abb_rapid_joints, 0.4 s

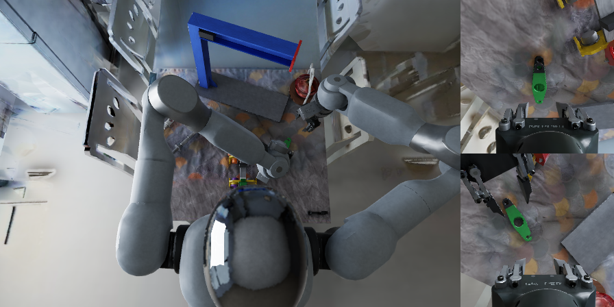R joints 33 38 -87 100 11 -13 -59, 468 -222 135, 9 14 -99, 87 47 15, 49. L joints -30 -91 94 -108 34 9 56, 382 -157 108, 44 -26 -86, 50 86 0, 50. Camera -8 28 1217, 31 1 -95, 2 -100 -1
T_ROB_R: MoveAbsJ [33.0,38.3,-87.4,100.3,11.4,-12.9,-59.4], vmax, fine, tool0;
T_ROB_R: g_MoveTo 49.1;
T_ROB_L: MoveAbsJ [-29.6,-90.6,93.6,-108.1,34.1,9.3,56.1], vmax, fine, tool0;
T_ROB_L: g_MoveTo 49.7;

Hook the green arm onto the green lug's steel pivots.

T_ROB_R: g_MoveTo 49.9;
T_ROB_L: MoveAbsJ [-22.8,-88.9,91.2,-105.8,39.8,7.2,59.3], vmax, fine, tool0;
T_ROB_L: g_MoveTo 49.4;
